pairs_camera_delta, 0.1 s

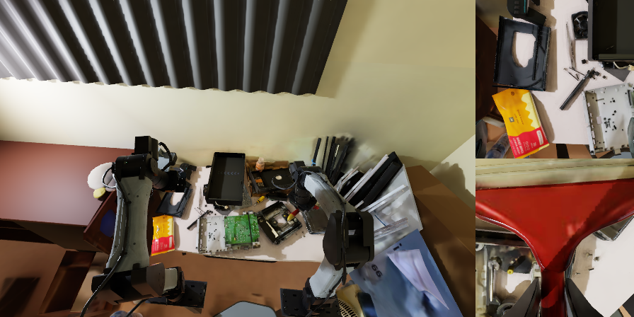R 274 220 824, 17 67 72, 66 46 -59, 17. L -243 94 676, 3 30 95, 100 4 -5, 98. Camera 853, 2 -69 -73

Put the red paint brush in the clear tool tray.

R: position x=+44 y=-2 z=-13 rotation rx=+8.2 ry=-15.2 rz=-14.4 grip=-17 | L: position x=+0 y=+0 z=+0
